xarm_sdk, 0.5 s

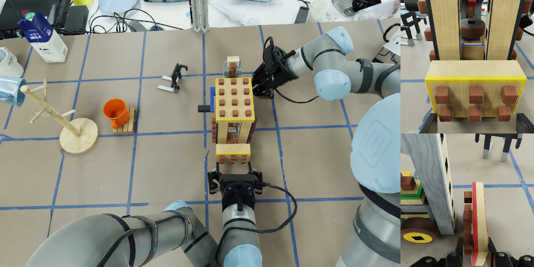R 673 -153 59, 2 71 -70, 100 -2 0, 27. L 410 -83 72, 87 -3 -50, -3 -100 0, 87. Camera 177 -20 802, 42 4 -91, -2 -100 -5
right.set_servo_cartesian([672.9, -153.2, 59.2, -179.8, -45.4, 88.5])
right.set_gripper_position(262)
left.set_servo_cartesian([409.9, -83.5, 72.0, -179.8, -60.2, -1.8])
left.set_gripper_position(844)

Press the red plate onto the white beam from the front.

right.set_servo_cartesian([672.9, -153.2, 59.0, -179.9, -45.4, 88.6])
right.set_gripper_position(4)
left.set_servo_cartesian([415.1, -82.7, 68.8, -179.8, -60.2, -1.7])
